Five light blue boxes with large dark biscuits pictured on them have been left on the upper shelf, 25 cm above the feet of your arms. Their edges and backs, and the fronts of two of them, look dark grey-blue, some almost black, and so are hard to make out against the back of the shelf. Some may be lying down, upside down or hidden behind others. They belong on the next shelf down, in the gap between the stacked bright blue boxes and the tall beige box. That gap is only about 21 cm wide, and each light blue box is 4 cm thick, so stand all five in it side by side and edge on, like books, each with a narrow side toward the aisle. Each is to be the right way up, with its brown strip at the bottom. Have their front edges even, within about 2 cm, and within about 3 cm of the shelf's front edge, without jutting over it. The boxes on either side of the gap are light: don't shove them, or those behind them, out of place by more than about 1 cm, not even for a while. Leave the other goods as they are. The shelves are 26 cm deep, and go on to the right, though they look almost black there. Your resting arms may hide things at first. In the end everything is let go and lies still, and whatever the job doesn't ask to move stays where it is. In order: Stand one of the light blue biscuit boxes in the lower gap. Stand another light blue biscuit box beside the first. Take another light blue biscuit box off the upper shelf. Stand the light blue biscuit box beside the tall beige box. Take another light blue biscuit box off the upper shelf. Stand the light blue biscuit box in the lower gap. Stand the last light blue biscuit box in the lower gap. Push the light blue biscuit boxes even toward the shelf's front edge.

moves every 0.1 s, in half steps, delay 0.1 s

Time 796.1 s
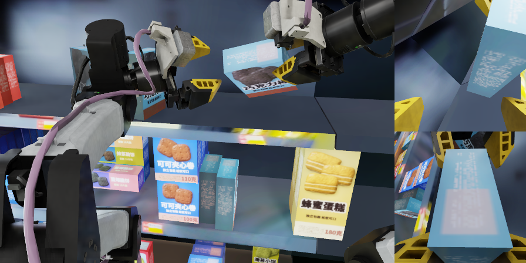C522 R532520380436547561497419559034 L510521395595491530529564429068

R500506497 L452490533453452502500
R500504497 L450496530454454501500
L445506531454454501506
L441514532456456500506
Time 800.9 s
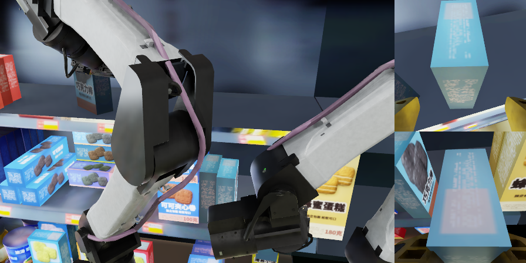C522 R538590377515547587598503482034 L469529407538550578590500456075

R516488507508500488490
R512490506505500493490
R507494502
R503498500
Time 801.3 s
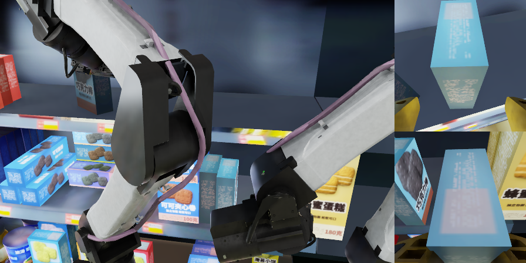C522 R540589378517542589598499482034 L469529407538550578590500456075

hold
hold
hold
R492498512501494502490
R483496527503490503490
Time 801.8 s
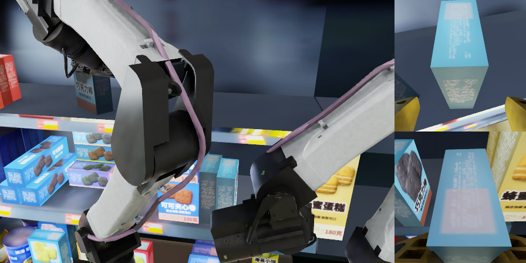C522 R540589378517541589598498482034 L469529407538550578590500456075

R485500543501490502490
R483506549503490500490
R482506551503488500490
R475502549504486502490
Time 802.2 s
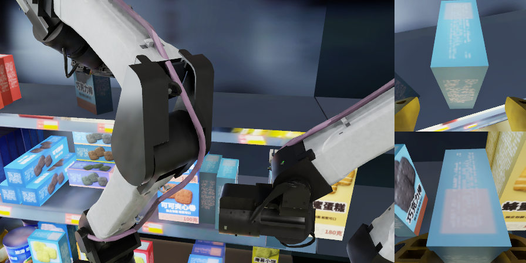C522 R544590385518542589598497481034 L469529407538550578590500456075

R468494544504486505490
R470494532503490507490
R475498523502492509490
R481502515500496510490
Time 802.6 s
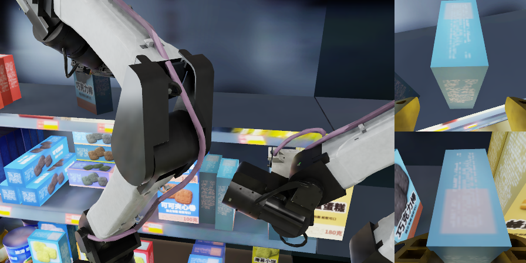C522 R544590390518539590598495483034 L469529407538550578590500456075

R487502513499498511490
R487502513497498513490
R490504513497498513490
R488504510497498513490
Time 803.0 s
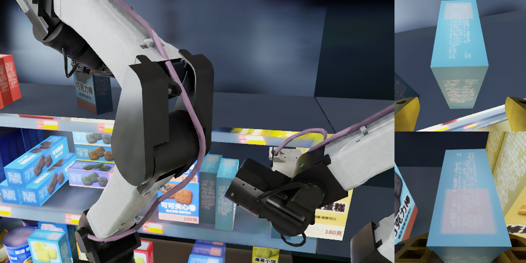C522 R546591391520539590598494480034 L469529407538550578590500456075

R481502508498496514490
R475500507498494514490
R474500506500494513490
R475498504500494513490
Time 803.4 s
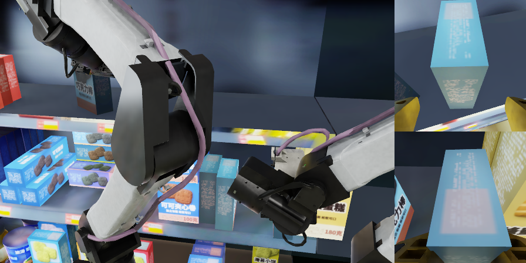C522 R547591392521539589598494480034 L469529407538550578590500456075

R475498504500494513490
R478500505500496513490
R483498504500496510490
R488498502501498507490
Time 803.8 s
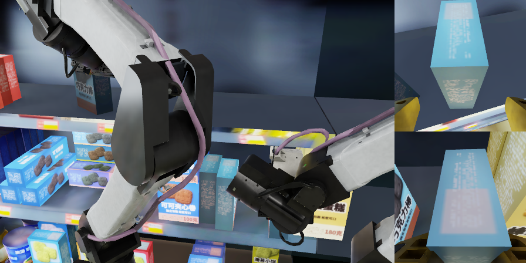C522 R545591392518540590598497481034 L469529407538550578590500456075

R496498501
hold
hold
hold
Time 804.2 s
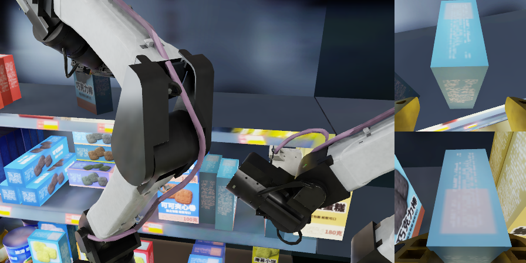C522 R544591392517541590598500482034 L469529407538550578590500456075

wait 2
R506502498
R513504497499498498490
R519506495
R522508495
R513510500500500500490
